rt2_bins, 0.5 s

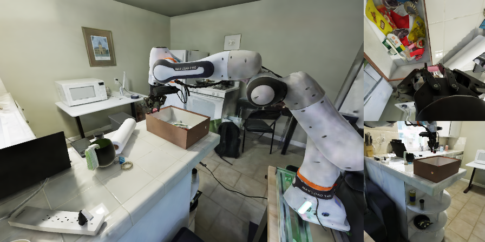R 805 64 168, 21 -5 -98, 34 94 3, 42. Camera 262 676 471, 45 -79 -42, -86 -51 2

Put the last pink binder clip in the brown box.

0 142 82 120 129 124 134 35
